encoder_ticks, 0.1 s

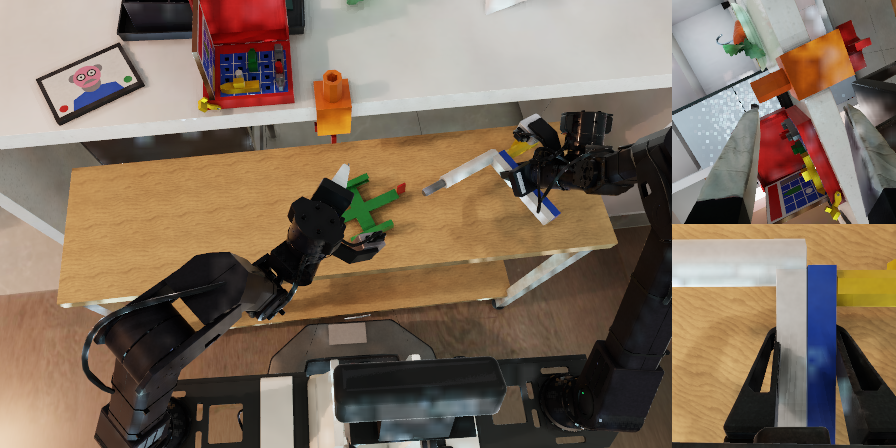R joints -7 132 -58 -11 22 -28, 438 -324 -120, 50 32 -81, 47 -88 -6, 32. L joints -48 120 -40 -58 23 96, 361 27 32, 89 -37 -29, -13 39 -91, 50. Camera 6 55 705, 38 -3 -93, -6 -100 0
1969,3546,1389,1924,2300,1729,32,1507,3419,1594,1386,2314,3144,50

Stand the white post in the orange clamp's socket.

2005,3521,1353,2017,2284,1796,0,1458,3502,1546,1320,2385,3173,50
